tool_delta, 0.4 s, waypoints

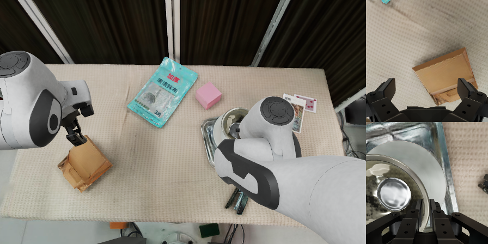R 199 790 237, 1 100 8, 0 8 -100, 10. L -308 702 259, 0 100 0, 37 0 -93, 85. Camera 892, 0 93 37, 100 -1 0

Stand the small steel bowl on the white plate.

R500504500500500500490 L500500500500500500499
